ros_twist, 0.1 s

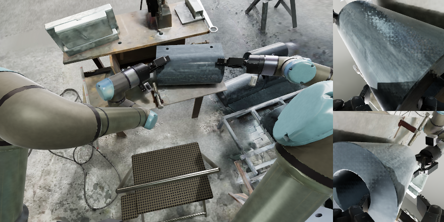R 753 -208 145, 23 95 -19, -56 29 77, 77. L 752 39 138, 73 -63 -26, 20 56 -80, 71. Camera 206 -56 730, 44 9 -89, 9 -99 -5

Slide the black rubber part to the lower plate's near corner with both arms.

right_twist: {linear: {x: -0.007, y: -0.005, z: -0.003}, angular: {x: 0.00, y: 0.00, z: 0.00}}
right_gripper: {position: 0.077}
left_twist: {linear: {x: -0.003, y: -0.008, z: -0.003}, angular: {x: 0.01, y: 0.02, z: -0.03}}
left_gripper: {position: 0.070}
